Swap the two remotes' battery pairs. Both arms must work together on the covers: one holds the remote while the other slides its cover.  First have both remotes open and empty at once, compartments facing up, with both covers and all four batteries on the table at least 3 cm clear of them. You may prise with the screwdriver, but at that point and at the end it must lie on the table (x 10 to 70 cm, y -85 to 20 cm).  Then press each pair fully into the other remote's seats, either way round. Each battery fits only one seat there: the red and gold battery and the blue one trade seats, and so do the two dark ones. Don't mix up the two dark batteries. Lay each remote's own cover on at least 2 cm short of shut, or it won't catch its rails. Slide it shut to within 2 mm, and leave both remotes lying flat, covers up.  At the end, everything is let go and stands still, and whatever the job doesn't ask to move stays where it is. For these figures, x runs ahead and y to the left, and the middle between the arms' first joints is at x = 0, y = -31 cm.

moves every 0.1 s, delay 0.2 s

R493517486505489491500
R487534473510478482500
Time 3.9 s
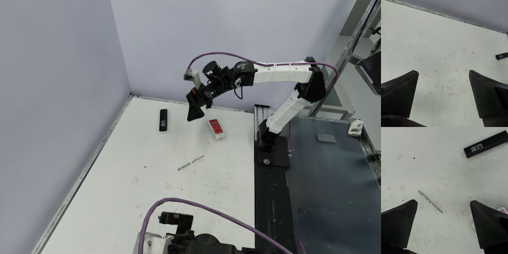C546 R501656416424564509529520594090 L478635291415536537521459589090

R484545464514470477495
R484542461515466477495
R490524471512472485478
R493510480509478491482
R495503485507483495469
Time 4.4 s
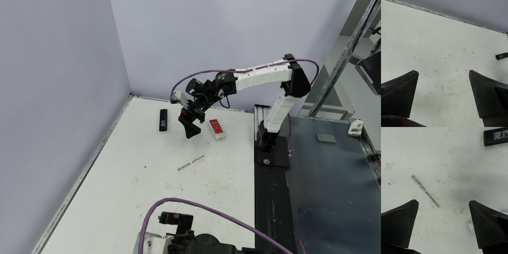C546 R496674405444583499502503600075 L478635291415536537521459589090

R496503486505485495481
R495508482505483493473
R495514479506481491485
R496527468508472486490
R499539459510464481500
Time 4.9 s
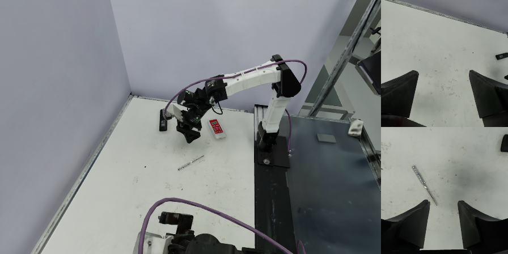C546 R496679401452588496486497599037 L478635291415536537521459589090

R502544460509465480500
R506544467508468480500
R508536483505479484500
R506527493503488487500
R503513497501494493500
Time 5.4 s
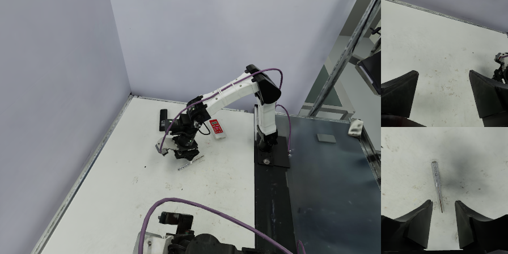C546 R497699389480598493449495586037 L478635291415536537521459589090

R500503497500496496500
R499495496499497499500
R498493495
R499494496
R499494496
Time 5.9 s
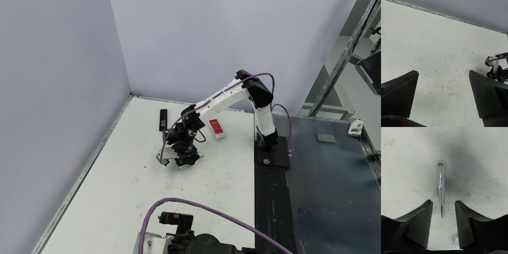C546 R497702389484599494446496584037 L478635291415536537521459589090

R499494495
R499494495
R499494496
R499494496
R499494496
R499494495
R499494495
R499494496
R499494495
R499494495
R499494495
R499494496
R499494496
R499495496
R500496496
R500496496
R500497497
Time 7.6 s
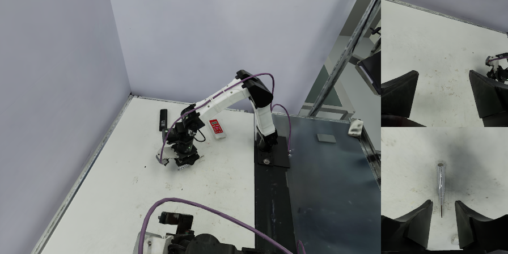C546 R497701389484599494446497584037 L478635291415536537521459589090

R500499497
hold
hold
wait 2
R500503499500500498500
R501506500
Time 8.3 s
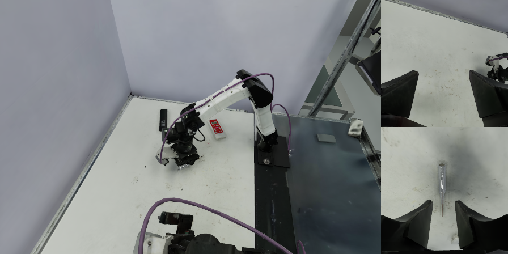C546 R497701388484599493445497584037 L478635291415536537521459589090

R501507501501501497500
R502509501501501497494
R501509501501501497494
R501508501501501497495
R501508501
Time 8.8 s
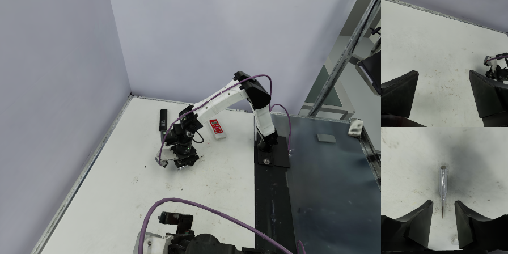C546 R497704388488599494445499584032 L478635291415536537521459589090

R502507501501501498500
R503507502
R503508502501501497500
R504510502501501497500
R504510502501501497500
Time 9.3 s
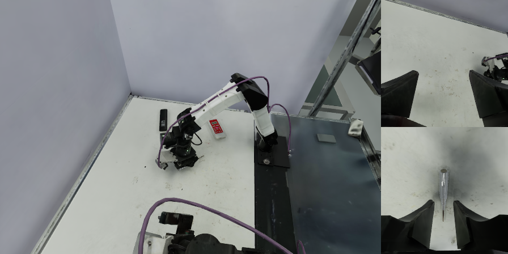C546 R497706388490599494445499584031 L478635291415536537521459589090

R504510502501501497500
R504509502501501497500
R504509502501501497500
R504510502501501497500
R500500500500500500500
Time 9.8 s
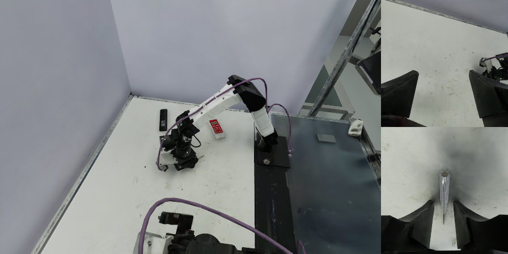C546 R498708388493600495445500584031 L478635291415536537521459589090

hold
hold
hold
R500500500500500500469
R500500500500500500469
R500500500500500500480
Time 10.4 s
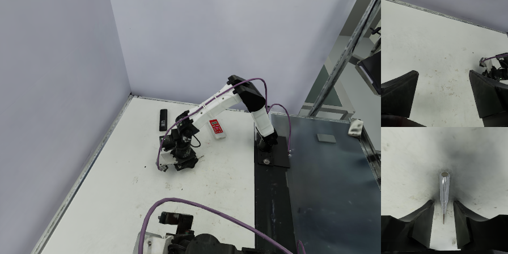C546 R498708388493600495445500584020 L478635291415536537521459589090

R500500500500500500491
R500500500500500500491
R500500500500500500491
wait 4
R497488500499500504491
R493475501498499508491
R483472526500487507491
R474470551502476506491
R469473577503465504491
R471481596505459501491
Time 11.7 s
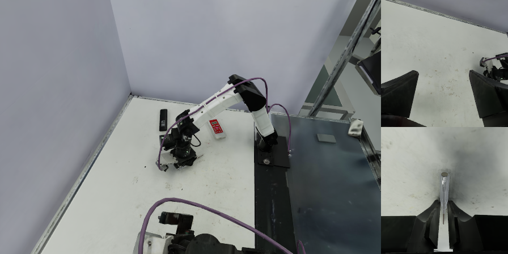C546 R493704394490599494435498576011 L478635291415536537521459589090

R482492600505453496491
R490501596504448493491
R499506592502445492491
R503504591499444492491
R507507574498451494491
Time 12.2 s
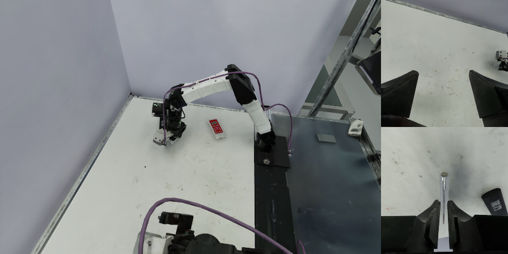C546 R483700428492600494409496542011 L478635291415536537521459589090

R508511556497458495491
R510519527496470495491
R508523507496480496491
R505517498497489497491
R505511498498494498491
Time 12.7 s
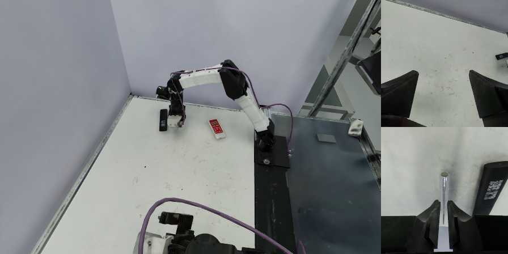C546 R484705451500600491400500500011 L478635291415536537521459589090

R507508498498497498491
R508508498498499498491
R508508498498500497491
R509508498498500497491
R509508498498500497491
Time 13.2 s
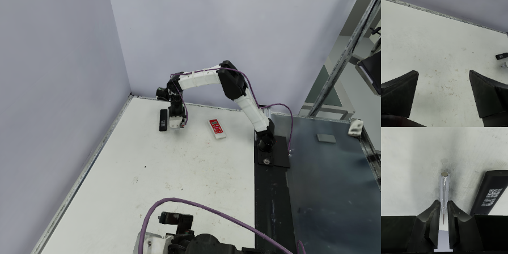C546 R483705451500600491400499495011 L478635291415536537521459589090

R509508498498501497491
R509508498498501497491
R509508498498501497491
R509508498498501497491
R509508498498501497491
R509508498498501497491
R508507498498501497491
R506505499
R503503500
R503502500
R503502500
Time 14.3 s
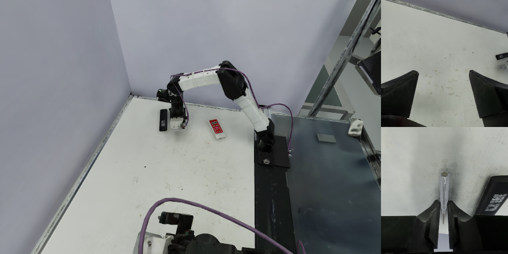C546 R485707450502599489400501495011 L478635291415536537521459589090

R503502500
R503502500
R503502500
R503502500
R503502500
R503502500
R503502500
R502501500
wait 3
R501500500500500500527
R501500501500500500527
R501500500500500500524
hold
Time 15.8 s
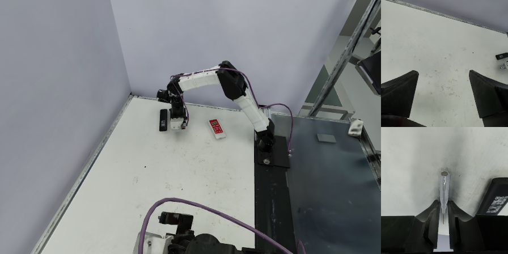C546 R485707450502599489400502495034 L478635291415536537521459589090

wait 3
R500482501500501501500
R501465501500503501500
R511456504503517501500
R519449507506532502500
R530452508508545503500
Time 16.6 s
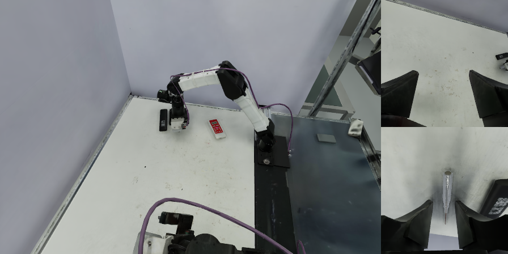C546 R486704450504599489400504500036 L478635291415536537521459589090

R538455509510553504500
R542462509510557504500
R539468510511560506500
R534472509512561508500
R532474507512561510500
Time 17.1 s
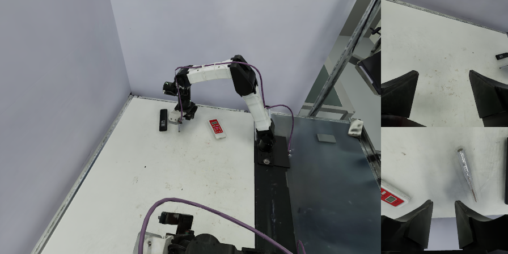C546 R500694449500600494413503550036 L478635291415536537521459589090

R529476505512561512500
R527478503512562513500
R521481504511556514514
R515484504510550514514
R510486505509543513529
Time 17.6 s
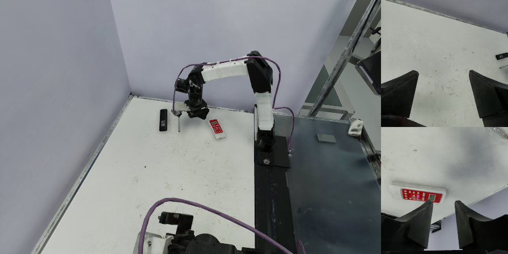C546 R516690446495600505469494595044 L478635291415536537521459589090

R507487505509539513519
R506488506509536513530
R507488506509535513518
R509489505509542515513
R511490504509549518500
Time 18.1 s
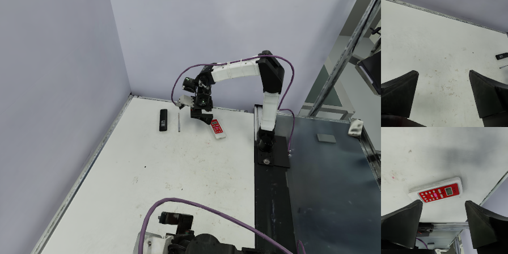C546 R522690444492599511507489599084 L478635291415536537521459589090

R512492503508555520500
R510493504508558522500
R506494506508559524500
R504496508508560525500
R502501510508558525500
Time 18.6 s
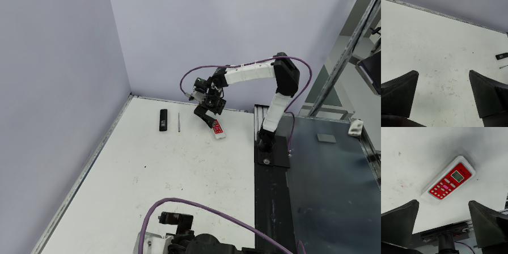C546 R531691439487597521566493575084 L478635291415536537521459589090

R500504512508557526500
R495515514508543521500
R491523516508530516500
R487515519509518512500
R485504520509511510500
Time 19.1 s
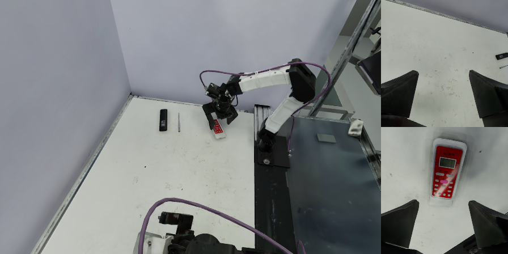C546 R536698436485595529594504535084 L478635291415536537521459589090

R484495520510508508500
R487492519509506506500
R491493517509505504500
R492494516508504503500
R493494515508504503500
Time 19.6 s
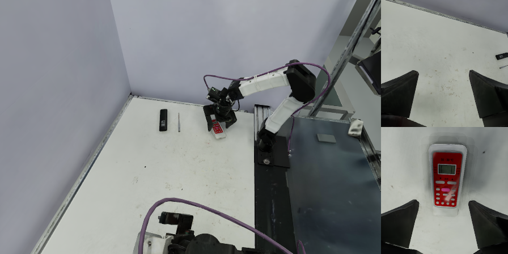C546 R534701438482593531596509528084 L478635291415536537521459589090

R493494515508503503500
R493494515508503503500
R493493515508503503500
R493494515508503503500
R493494515508503503500
R494494515508503503500
R494494515508503503500
R494494515508503503500
R494494514508503502500
R495494514508503502500
R495494514508503502500
R495494514507503502500
R494494514507503502500
R494494514507503502500
R494494514507503502500
R494494514507503503500
R494493514508503503500
R494494513507503503500
R495494512507503502500
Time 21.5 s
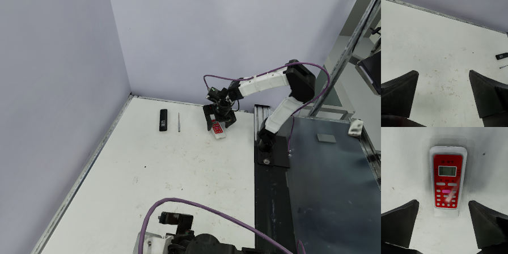C546 R533701438482593532596509528084 L478635291415536537521459589090

R495494511506503502500
R495494511506503502500
R495494510506502502500
R495494510505502502500
R495497509505502501491
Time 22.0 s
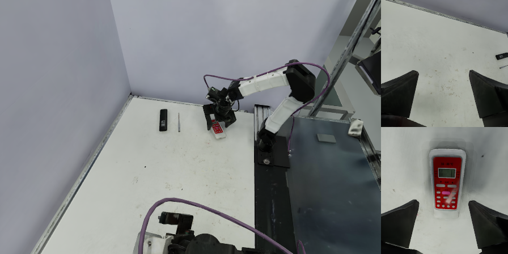C546 R533701439482593533596509527084 L478635291415536537521459589090

R496500508504501499491
R496503508503501498493
R496504507503501497500
R495503507503500498500
R494501507504500499500
R493498509504501500500
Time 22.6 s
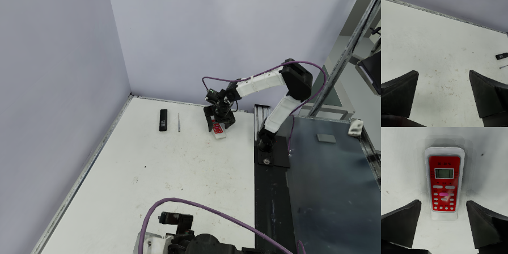C546 R534705438488594531596504527076 L478635291415536537521459589090

R492495509505501501500
R492493510505501502500
R491492510506501503500
R491492510506501503500
R491492510506500503500
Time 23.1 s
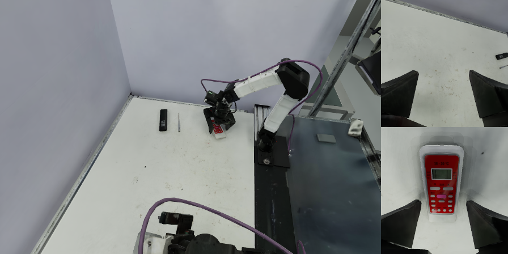C546 R535706438489595530596502527076 L478635291415536537521459589090

R491492510506501503500
R491492510506501503500
R491492510506501503500
R491492510506501503500
R491492510506501503500
R491492509505500503500
R491492507504500503500
R492493505503500503500
R495495503
R496496502
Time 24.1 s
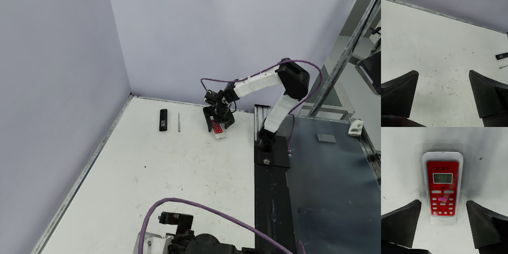C546 R534705440489593534597502526076 L478635291415536537521459589090

R496496501
R496496501
R496496501
R496496501
R496496501
R496496501
R497496501
R498497501
R499498501
R500501500500500499500
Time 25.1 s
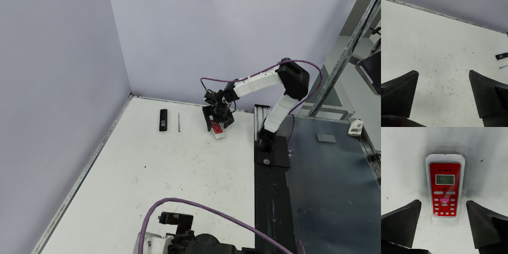C546 R533704440488593535596503526076 L478635291415536537521459589090

R502504499499500498500
R502504499
R504507498498500496500
R505510498497500495500
R505511497497500495500
R506512497497500495500
R506511497497500495500
R506510497497500495500
R507512497497500494500
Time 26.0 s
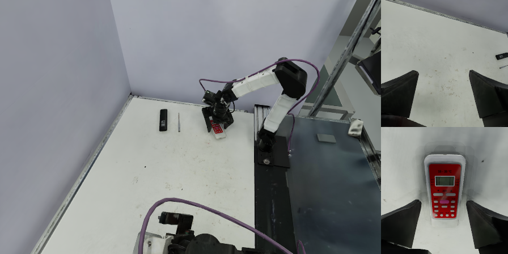C546 R533706440491594533596500526076 L478635291415536537521459589090

R507512496497500494500
R506510497497500495500
R500500500500500500500
R500500500
hold
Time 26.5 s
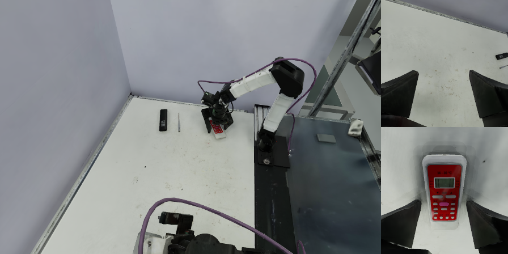C546 R533707440492594533596499526076 L478635291415536537521459589090

hold
R501500500500500500460
R501500499500500500460
R501501499500500499470
R501501499500500499483
R502501500500500499483
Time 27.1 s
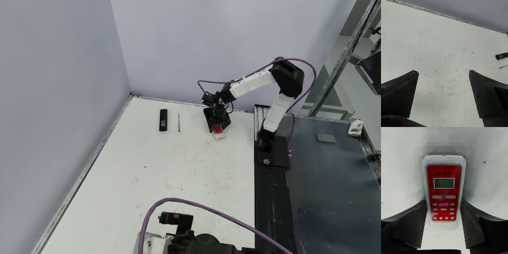C546 R533707440492594533596499526054 L478635291415536537521459589090

R502500500500500499483
R502501500
hold
R502501500
R502501500
R502501500
R502501500
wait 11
R501486500
R501472499
R497460498500497501490
R493452497500494503490
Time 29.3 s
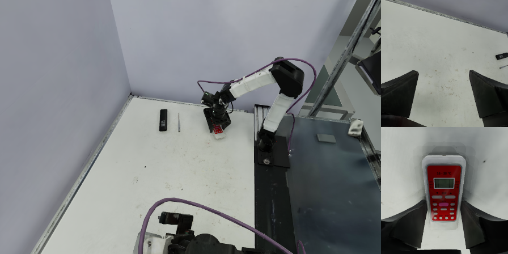C546 R533704440493594533596497526054 L478635291415536537521459589090

R479461488500477507490 L493507519510504498500
R465473478500461509490 L486514538520507497500
R454486468502448512490 L484521554528511494500
R444491464503442515490 L487523566533515492500
R438491465506440520490 L496514567536517492500
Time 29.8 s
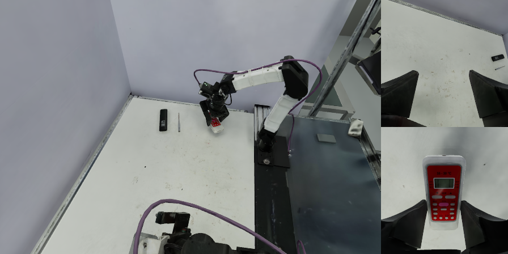C546 R525694436478593530584502555054 L475643299419536546521445581090

R437492464507439522490 L502506566538517493500
R439495461510439523490 L513503562538518492500
R442497458512439524490 L520503559537519491500
R445498453515440526490 L529503553535521489495
R446496451516441528490 L535502549534522487495
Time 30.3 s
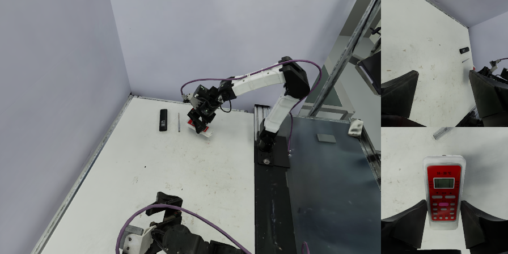C546 R506693425446583513530505595054 L476655320434526571520415549090

R449492448518442531490 L544501542531523485500
R449487447519443534490 L550501538530524484500
R453480444520444537490 L558500530527526483500
R456474441521445539490 L562501525526526482500
R463466438522447542490 L547494515519520488500
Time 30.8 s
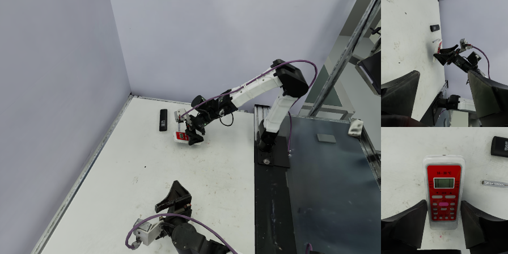C546 R493695410426566487468483593054 L491663334459513590504401516086

R469459435522448545490 L531487509514513495500
R477454433522449547490 L515481503509507501500
R482450432522450548490 L509485501506505503500
R491446431522453551490 L508493501503504502500
R500444430522454553490 L507496501502503501500
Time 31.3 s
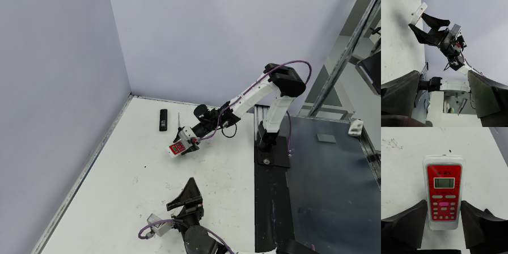C546 R484688393420545460440447561054 L499662337470503595496400502086

R512443431521457555490 L506497501501503501500
R520441432520458557490 L506499501
R528439434519460559490 L506499501
R535438435518461560490 L505499501
R530450452512471547490 L505499501
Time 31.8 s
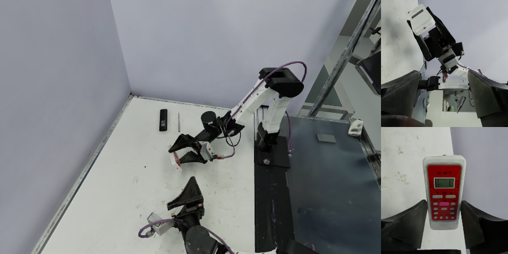C546 R485675371429519432460410516054 L499661337471502596497400501086

R524463468507480533490 L505499501
R517476484503488520490 L505499501
R514484490501491513490 L505499501
R514489491500492509490 L504499501
R513490491499492508490 L504499501
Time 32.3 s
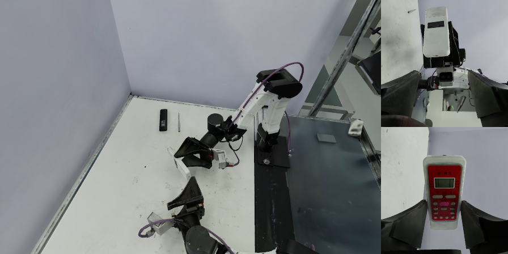C546 R489665361440506420491400499054 L500661337472502596497400501086

R513491492499493507490 L503499500
R513492492499493506490 L502500500
R513493492499493505490
R513493492499493505490
R513493492499493505490
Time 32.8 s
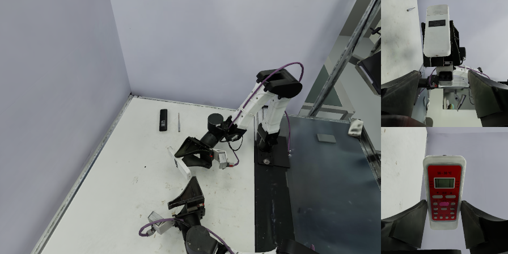C546 R489664361441505419493400499054 L500661337473502596497400501086

R513493493499493505490
R512493493499493505490
R512493493499493505490
R512493493499494505490
R512493493499494505490
R512493493499494505490
R512493493499494505490
R512493493499494505490
R512493493499494505490
R511493494499494505490
R508492494499495505490
R505492496499497504490
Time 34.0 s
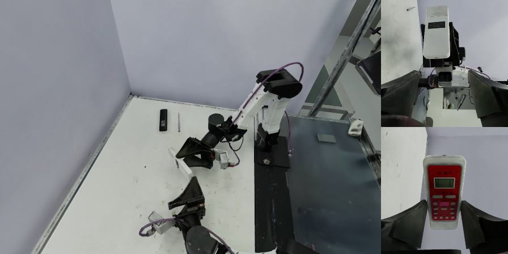C546 R491664360444504417495400499054 L501661337473502596497400501086

R503494498499499503490
R502496499
R502497499
R501497499
R501498499
